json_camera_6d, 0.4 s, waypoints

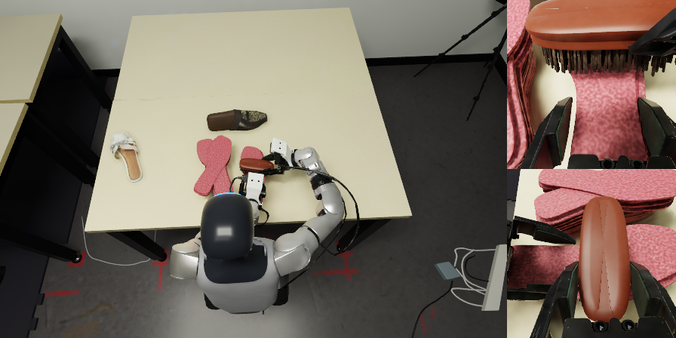R 31 -11 1027, -86 15 49, 12 -88 46, 43. L -2 50 1051, 5 -54 84, 99 15 4, 58. Camera 1031, -1 -46 -89
{"right": {"position": [0.031, -0.011, 1.027], "rotation": [-0.503, -0.456, -0.734, 0.117, -0.878, 0.465], "gripper": 0.043}, "left": {"position": [-0.002, 0.050, 1.051], "rotation": [0.142, -0.826, -0.546, 0.989, 0.146, 0.036], "gripper": 0.058}}

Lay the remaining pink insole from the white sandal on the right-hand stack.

{"right": {"position": [0.029, -0.007, 1.029], "rotation": [-0.500, -0.465, -0.731, 0.119, -0.872, 0.474], "gripper": 0.000}, "left": {"position": [0.003, 0.051, 1.050], "rotation": [0.141, -0.823, -0.550, 0.988, 0.152, 0.026], "gripper": 0.045}}
